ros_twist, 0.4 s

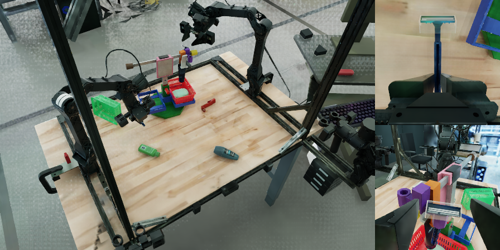R 209 -167 312, -37 91 -18, 92 38 3, 52. L 84 173 76, -7 -19 -98, 10 -98 18, 8. Camera -791 462 1036, 57 -36 -74, -53 -85 0

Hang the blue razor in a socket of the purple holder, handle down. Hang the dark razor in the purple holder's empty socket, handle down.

right_twist: {linear: {x: -0.038, y: -0.010, z: 0.090}, angular: {x: 0.07, y: 0.14, z: -0.18}}
right_gripper: {position: 0.052}
left_twist: {linear: {x: -0.050, y: -0.017, z: 0.037}, angular: {x: -0.38, y: -0.13, z: -0.25}}
left_gripper: {position: 0.000}
